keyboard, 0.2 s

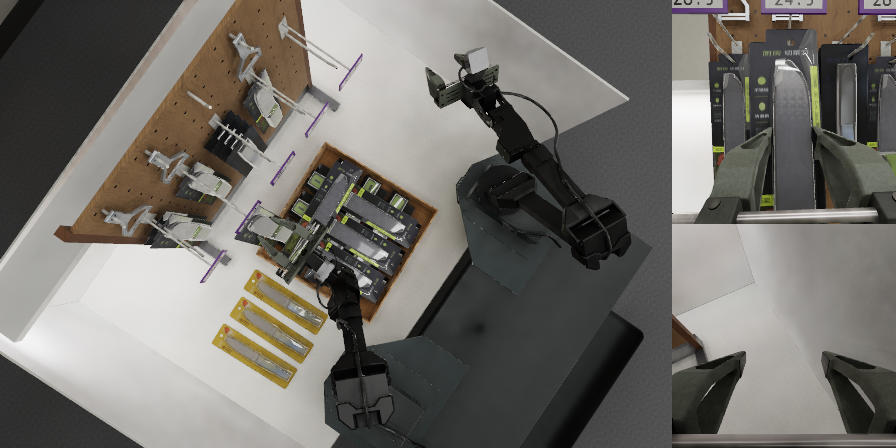R 249 1164 421, -41 56 72, 89 9 44, 69. L -139 1086 42, -76 -37 54, 58 -2 81, 38. Camera 1436, 0 100 5, 100 0 0

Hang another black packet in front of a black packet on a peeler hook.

L> a4 r14 w3 i1 j2 x38
